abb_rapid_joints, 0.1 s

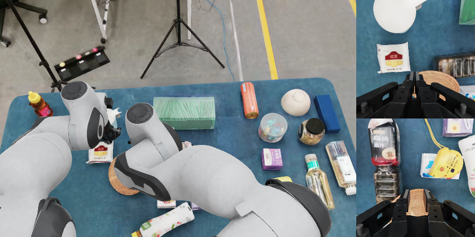R joints 27 14 8 -125 -1 138 75, 461 64 148, -1 1 -100, -100 -9 1, 24. L joints -5 11 3 -129 -6 141 -42, 547 217 154, 3 -6 -100, -3 -100 6, 2. Camera 54 -42 1178, 49 1 -87, -2 -100 -2
T_ROB_R: MoveAbsJ [26.5,13.7,7.5,-124.8,-1.4,138.1,75.0], vmax, fine, tool0;
T_ROB_R: g_MoveTo 24.1;
T_ROB_L: MoveAbsJ [-5.1,10.6,2.5,-128.9,-5.6,141.2,-41.7], vmax, fine, tool0;
T_ROB_L: g_MoveTo 1.5;

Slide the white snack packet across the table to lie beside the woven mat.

T_ROB_R: MoveAbsJ [26.7,13.8,7.3,-124.5,-2.9,138.1,75.1], vmax, fine, tool0;
T_ROB_R: g_MoveTo 24.5;
T_ROB_L: MoveAbsJ [-6.1,16.1,2.5,-122.5,-5.6,138.7,-47.0], vmax, fine, tool0;
T_ROB_L: g_MoveTo 0.0;
